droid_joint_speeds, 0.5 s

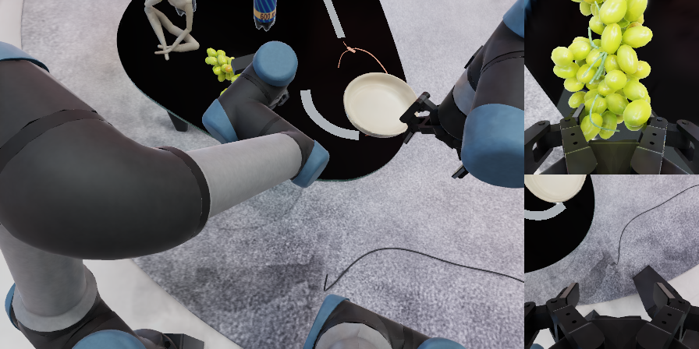R joints -204 -117 116 -90 -90 18, 328 -245 321, 1 -1 -100, -66 -75 0, 85. L joints -220 -69 114 -144 -73 -60, 568 49 81, 30 13 -95, 37 -93 -2, 55. Camera 21 37 882, 43 -1 -90, 2 -100 2

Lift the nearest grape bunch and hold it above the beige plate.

[0.00, 0.00, 0.00, 0.00, 0.00, 0.00, 0.00, 0.00, 0.00, 0.00, 0.00, 0.00, 0.00, 0.82]
